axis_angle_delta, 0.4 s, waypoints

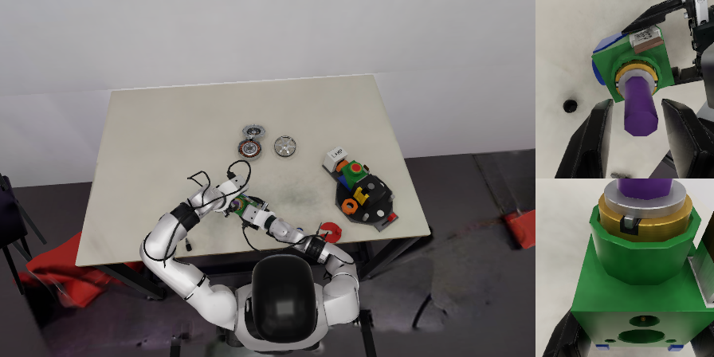R 350 84 73, 66 70 -27, 74 -53 42, 63. L 320 122 170, 33 -27 -91, -82 -56 -13, 35. Camera -100 35 1049, 49 -3 -87, -5 -100 0

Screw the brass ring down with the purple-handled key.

right rotation: 0.83 0.37 0.42 0.3; gripper: 4.9
left position: 0.0 0.0 -0.2; rotation: -0.99 -0.16 0.06 1.4; gripper: 2.9
